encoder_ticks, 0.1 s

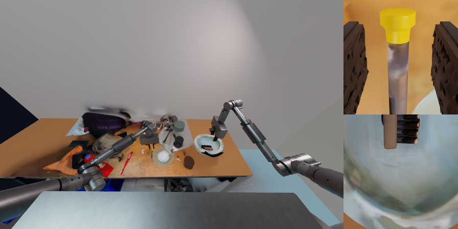R joints 130 -81 -89 -79 34 112 -67, 562 -340 211, 0 0 -100, 100 -3 0, 53. L joints 46 115 -76 -55 -12 88 -47, 563 172 56, 1 -1 -100, 12 -99 1, 27. Torso joints 312. Base. Camera 83 -1 832, 77 0 -63, 0 -100 1
3524,1124,1030,1153,2430,3322,1285,53,2571,3355,1186,1418,1916,3046,1512,27,312,0,0,2048

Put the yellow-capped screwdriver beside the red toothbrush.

3524,1124,1030,1153,2430,3322,1285,53,2573,3359,1189,1459,1917,3007,1514,25,312,0,0,2048
